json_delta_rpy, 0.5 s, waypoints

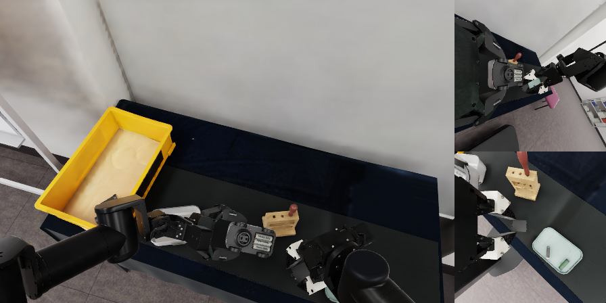R 434 -108 58, -3 9 -99, -75 -66 -4, 47. L 452 61 193, 29 -79 -53, -90 -5 -43, 76. Camera 179 20 1058, 51 17 -84, 31 -95 0

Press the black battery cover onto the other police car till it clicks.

{"right": {"position": {"x": 1.1, "y": 15.2, "z": 143.5}, "rotation": {"roll": 27.5, "pitch": 2.6, "yaw": -10.1}, "grip": 0.00}, "left": {"position": {"x": -0.2, "y": 0.0, "z": -0.2}, "grip": 0.43}}
